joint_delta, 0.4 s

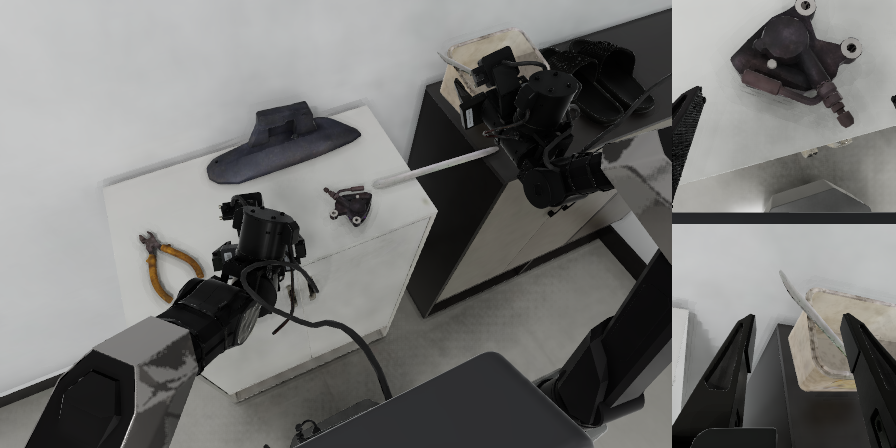R joints -7 103 -46 -54 -4 -20, 475 -397 219, 98 -18 -11, -13 -93 34, 51. L joints -45 123 -78 -2 23 -19, 409 15 79, 72 -20 -66, -27 -96 1, 106. Camera 66 38 670, 47 -21 -86, -42 -91 0

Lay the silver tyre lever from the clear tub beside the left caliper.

R501538470500495430499 L511370702376500534501
